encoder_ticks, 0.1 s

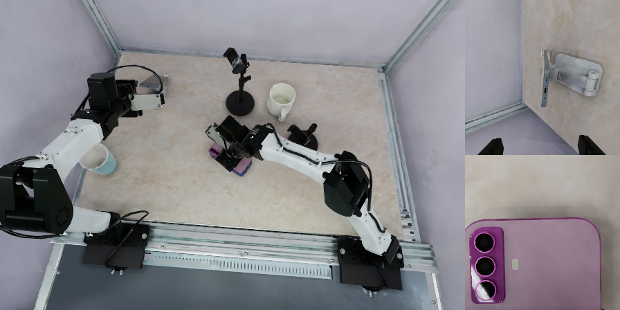R joints 58 138 114 -44 -1 -2, 295 70 37, 19 33 -92, 86 -51 -1, 71. L joints -1 86 55 -5 3 84, 439 383 165, 79 -7 -61, -61 -9 -79, 62. Camera -39 38 883, 36 2 -93, 7 -100 1
2706,3613,3345,1547,2040,2030,71,2037,3029,2671,1986,2084,3000,62

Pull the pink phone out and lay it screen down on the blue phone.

2705,3614,3301,1588,2047,2034,31,2023,3120,2708,2024,2033,3042,62
